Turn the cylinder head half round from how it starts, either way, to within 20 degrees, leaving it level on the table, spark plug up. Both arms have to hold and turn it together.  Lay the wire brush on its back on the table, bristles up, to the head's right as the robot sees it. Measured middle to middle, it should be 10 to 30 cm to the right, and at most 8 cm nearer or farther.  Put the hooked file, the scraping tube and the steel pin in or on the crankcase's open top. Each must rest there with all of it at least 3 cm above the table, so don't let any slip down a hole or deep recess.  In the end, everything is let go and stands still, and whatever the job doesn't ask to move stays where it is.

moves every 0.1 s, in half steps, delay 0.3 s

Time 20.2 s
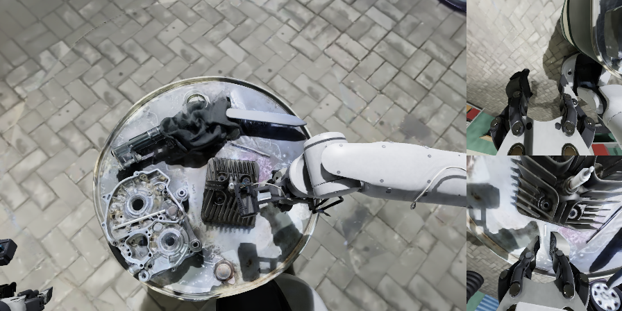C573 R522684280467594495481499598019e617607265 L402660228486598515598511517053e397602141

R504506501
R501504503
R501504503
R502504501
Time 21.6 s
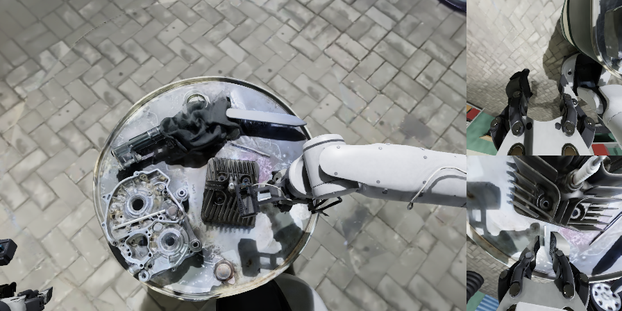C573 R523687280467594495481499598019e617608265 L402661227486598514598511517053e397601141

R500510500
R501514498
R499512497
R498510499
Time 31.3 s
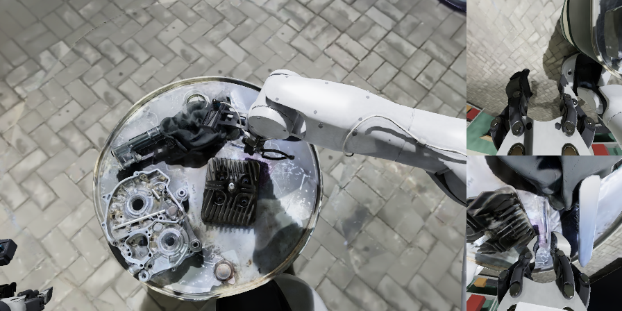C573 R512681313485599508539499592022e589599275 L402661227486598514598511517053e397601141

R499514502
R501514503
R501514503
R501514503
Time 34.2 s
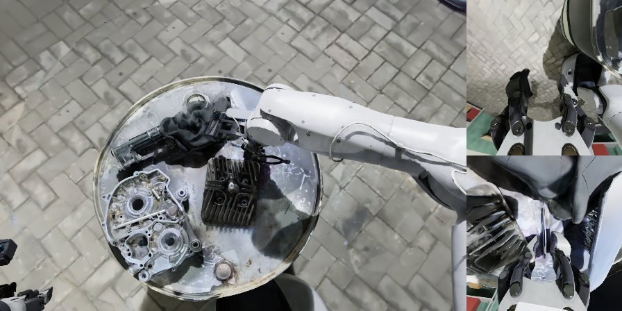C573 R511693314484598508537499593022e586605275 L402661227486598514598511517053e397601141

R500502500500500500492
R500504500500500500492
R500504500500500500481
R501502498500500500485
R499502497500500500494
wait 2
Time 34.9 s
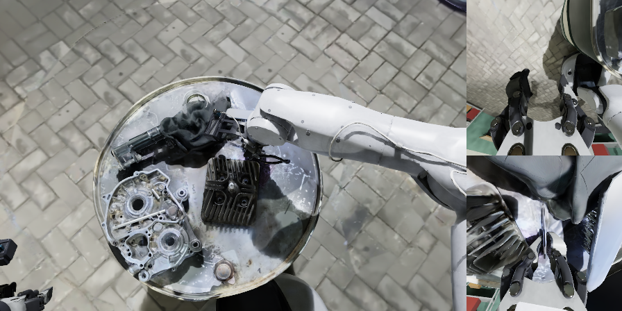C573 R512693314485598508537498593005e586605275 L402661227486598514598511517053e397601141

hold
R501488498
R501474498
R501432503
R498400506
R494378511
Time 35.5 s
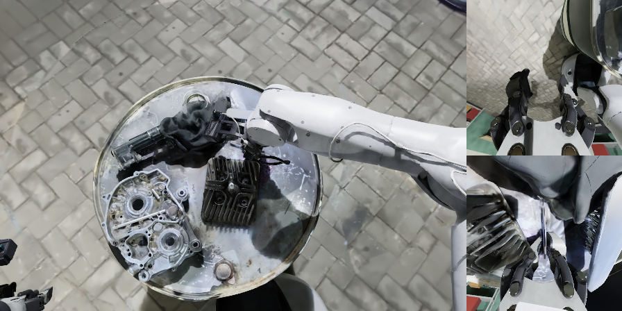C573 R512692314485599507536499593005e587604275 L402661227486598514598511517053e397601141

R498374508
R498418508
R496466507
R501494503
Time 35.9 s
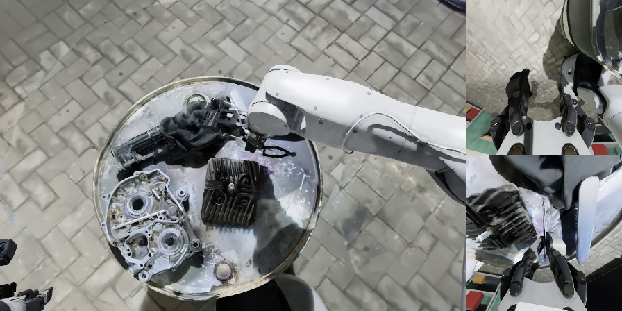C573 R512672313486599506537499593005e589597275 L402661227486598514598511517053e397601141

R501494503
R499494502
R499494502
R499496502
R499496502
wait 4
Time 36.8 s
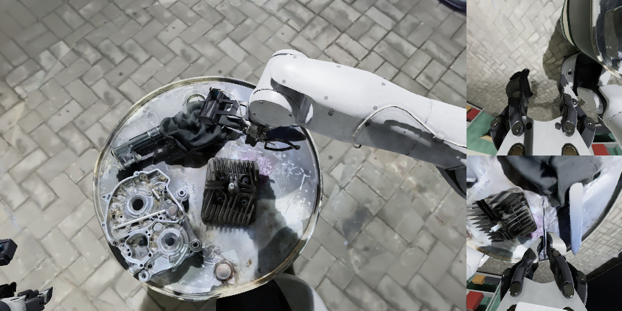C573 R511668314485599508537499593005e589594274 L402661227486598514598511517053e397601141

R478490484499494502496
R454480468501488503496
R442476460501484503496
R438484457499480504496
R438492457501478504496
R436498458501480504496
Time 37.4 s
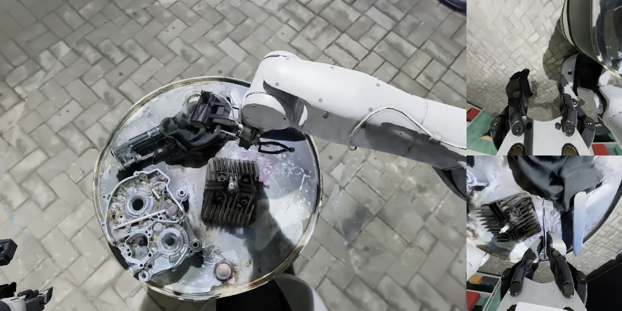C573 R505664310483598507531499595005e586593274 L402661227486598514598511517053e397601141

R458502469499486502496
R458504469499486502496e467490498
R449504464499482504496e461490496
R438502459501478503496
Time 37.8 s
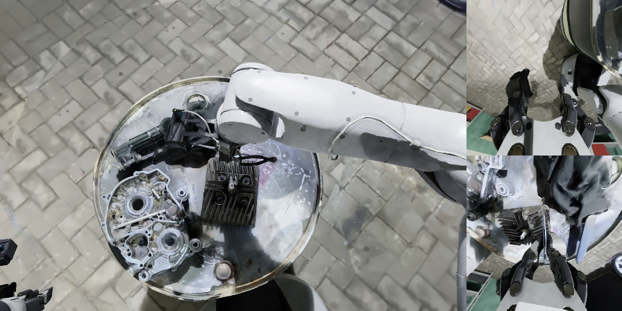C573 R494663302480598504518499598005e579591274 L402661227486598514598511517053e397601141

R462500475501488503496
R461502472501488503496
R449504464501482503496
R435504453499478504496
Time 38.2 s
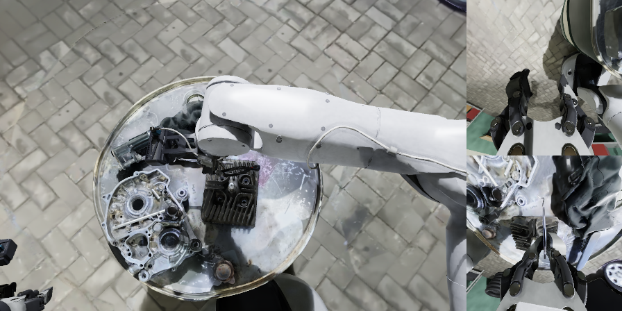C573 R485663296477597502508500600005e573590274 L402661227486598514598511517053e397601141

R459504472499486502496
R461504472499486502496
R448504466501482504496
R435504453500480506496
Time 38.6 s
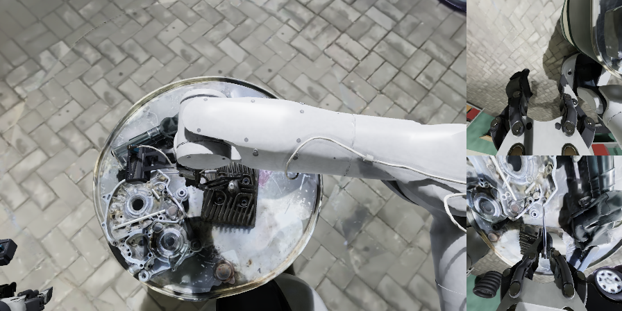C573 R475663290476597500496500600005e566591273 L402661227486598514598511517053e397601141

R461504470499488502496
R461504470499486502496
R448504466499482504496
R435506453499478504496
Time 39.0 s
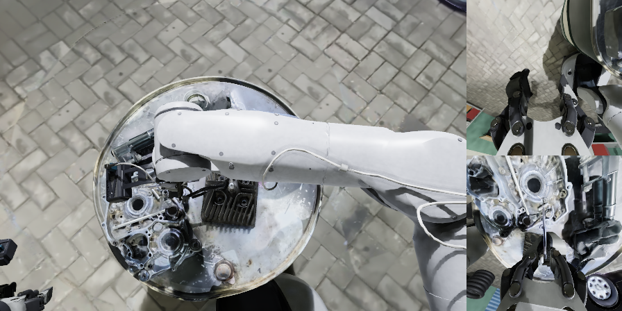C573 R465663283473596497484499599005e557592271 L402661227486598514598511517053e397601141

R459506470499486502496
R461518470499490502496
R454530468501488503496
R448538460499486502496
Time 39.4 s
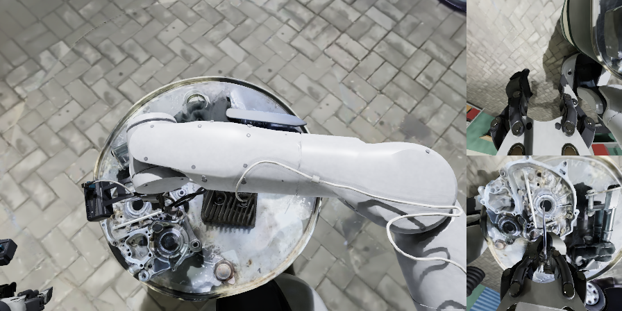C573 R456663276472596493472499596005e549594268 L402661227486598514598511517053e397601141

R470546475499492502496
R490554491
R503542499
R501528496e497526501
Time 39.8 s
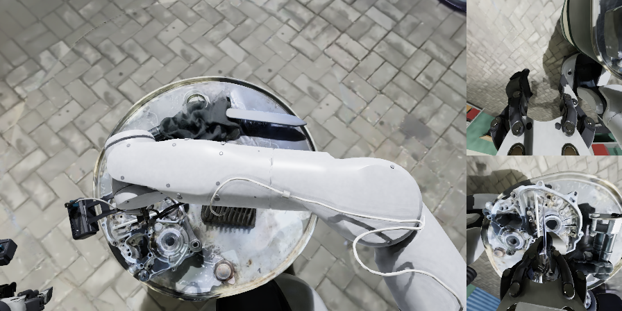C573 R448668272471595491466498594005e543597265 L402661227486598514598511517053e397601141

R499512497500500500514e499520502
R499504496498500499508
R503490499498500499505
R503480499
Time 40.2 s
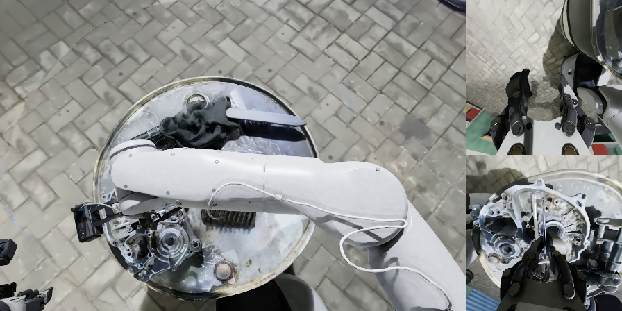C573 R447675271471595491465498594007e542601265 L402661227486598514598511517053e397601141

R500452500
R500434500
R498432499
R523462518501500496540 L530500506501490496500
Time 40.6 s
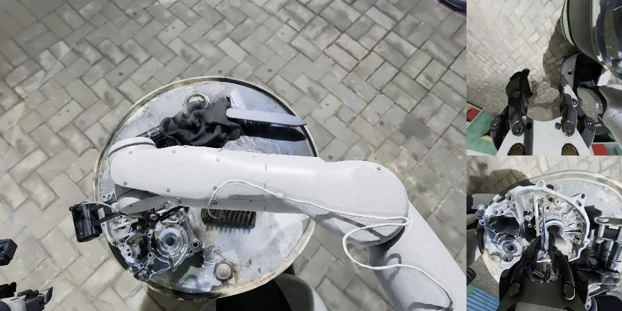C573 R448670271472595490466499594013e542600265 L402661227486598514598511517053e397601142

R547486536500502494540 L559502511502482492500
R558496548499506491531 L575502514501482492500
R538498531500504494513 L546502509499490496500
R534500532500502494500 L544502508501490496500
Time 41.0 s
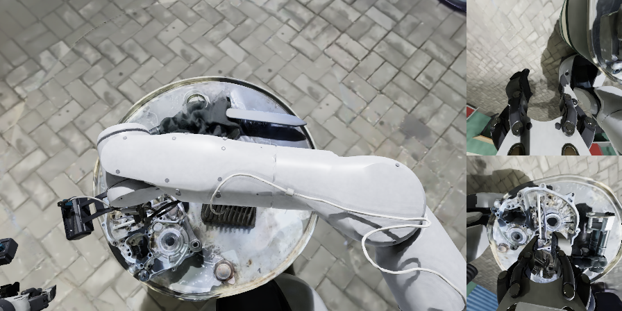C573 R451661273473596491466499594034e544596265 L406661228487598514597509524053e396600143

R543502542499502491500 L562504510500482494500
R551502557499506491500 L574504512500482494500
R532502538500506494500 L544502506499490496500
R534502537498504493500e506480500 L546502507499490496500
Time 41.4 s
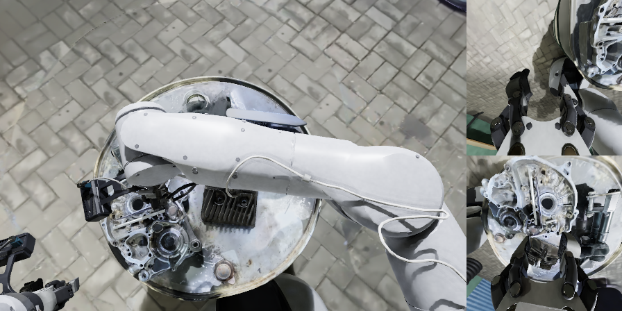C573 R460661281479597490468502595056e549595268 L419661231491599514593504537053e395596150

R544502540499504491500e507476498 L561502512502480492500
R555502558502508488500 L570502512502480494500
R534502537501504492500 L530496504499476502500e551346550
R529504526500504494500 L530496506499468502500e554370554
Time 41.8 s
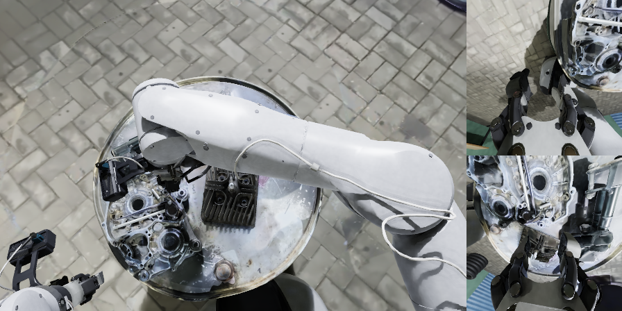C573 R468661289483598489471505596056e551593268 L433662233497599514590497543053e396587158

R535508520498504493500 L545498511500468500500e549406562
R544508527499504491500e507482498 L563502514501472498500e539442568
R528506518498502493500e499478496 L546502509501486498500e529464547
R532504519502504492500 L546504509499486496500
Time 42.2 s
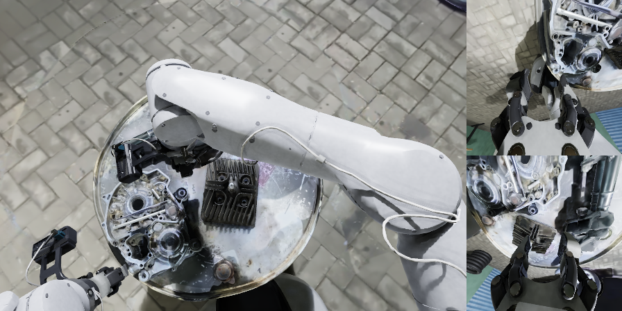C573 R475661296489599490474507596056e552591269 L442662236498599514582494557053e402568169

R538510512499504491500 L557504519501476492500
R542510514499504489500 L557504519502480494500e551456557
R528512509499504491500e501486496 L556506521502480494500e569442559
R523514506498504493500e497482495 L555504524501474496500
